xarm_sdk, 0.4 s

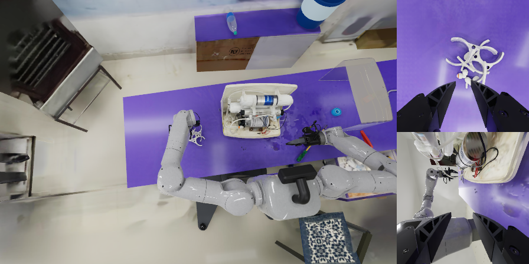R 206 -202 317, 0 98 -21, 0 -21 -98, 46. L 385 384 250, 0 0 -100, -99 -15 0, 42. Camera 116 353 1381, 22 -3 -98, -14 -99 0
right.set_servo_cartesian([206.1, -202.2, 316.7, -101.9, 0.0, -0.2])
right.set_gripper_position(437)
left.set_servo_cartesian([384.8, 383.6, 250.0, 179.9, 0.2, -81.2])
left.set_gripper_position(400)

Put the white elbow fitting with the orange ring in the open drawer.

right.set_servo_cartesian([206.0, -202.2, 316.6, -101.9, 0.0, -0.2])
right.set_gripper_position(433)
left.set_servo_cartesian([386.6, 384.1, 229.0, 180.1, 0.2, -81.1])
left.set_gripper_position(398)
